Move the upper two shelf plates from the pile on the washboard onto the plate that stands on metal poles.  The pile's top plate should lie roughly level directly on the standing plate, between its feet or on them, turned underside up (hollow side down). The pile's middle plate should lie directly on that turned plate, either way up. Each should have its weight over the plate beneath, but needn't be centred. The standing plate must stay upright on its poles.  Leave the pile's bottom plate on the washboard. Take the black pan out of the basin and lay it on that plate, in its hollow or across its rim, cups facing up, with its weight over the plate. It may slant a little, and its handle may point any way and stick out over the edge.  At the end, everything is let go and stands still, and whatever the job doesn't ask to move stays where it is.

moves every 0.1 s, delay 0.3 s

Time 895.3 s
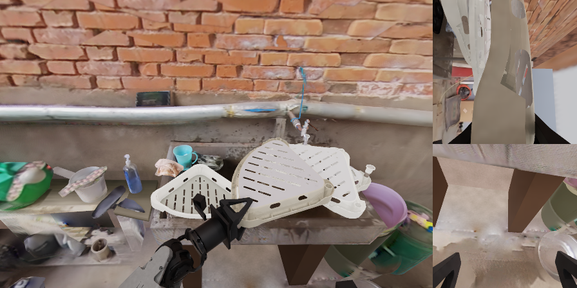C536 R588687313504559580599486505089e583644161 L527612338586493550492400499041e429652223 E500536

L530484522504515496490
L520483522505511497490
L513483521505508496490
L512485517504506496490
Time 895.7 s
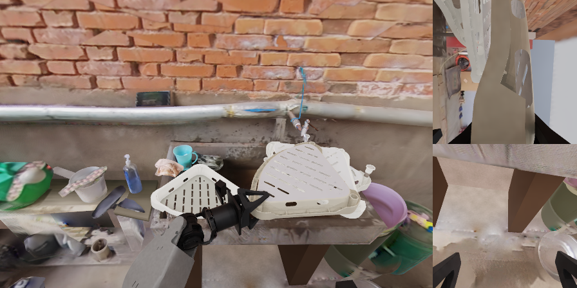C536 R588687313504559580599486505089e583644161 L540613345595492529491400501041e435651238 E500536

L511486514503505496490
L510485511503504496490
L507485510504503497490e496490522
L505485509504503497490e492489521
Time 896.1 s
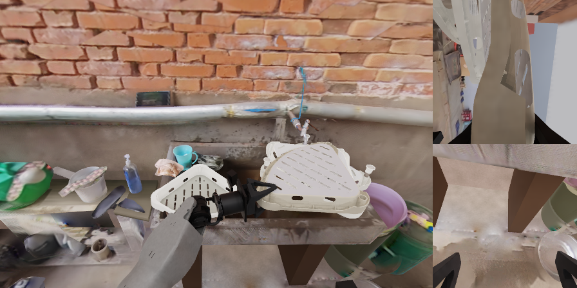C536 R588687313504559580599486505089e583644161 L543614350597491521490400502041e437649248 E500536

L503485508504503497490
L499485511503501497490
L502485509503501497490
L503486506503502497490e493490516
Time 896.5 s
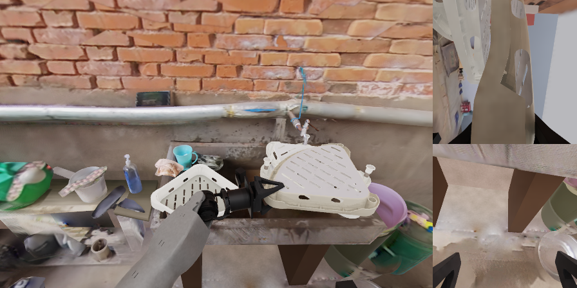C536 R588687313504559580599486505089e583644161 L547614353598490515490401502041e438646255 E500536

L503486504503501497490e492491514
L499485503503500498490
L494485505503498498490
L496486504503499497490
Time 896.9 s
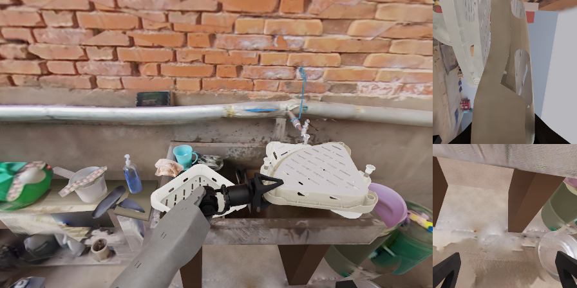C536 R588687313504559580599486505089e583644161 L550614353599489512489401502041e437644258 E500536

L498486503503499497490
L498486503503499497490
L498488502502499498490
L499491501
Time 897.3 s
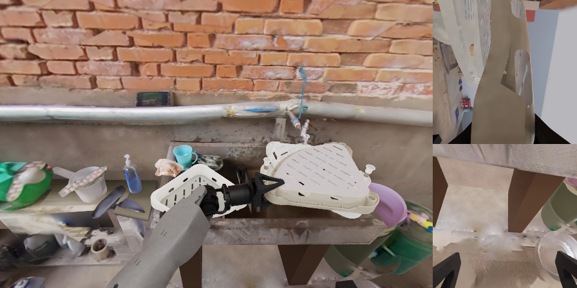C536 R588687313504559580599486505089e583644161 L549613354599489513489401501041e436644259 E500536

L499496500
hold
hold
hold
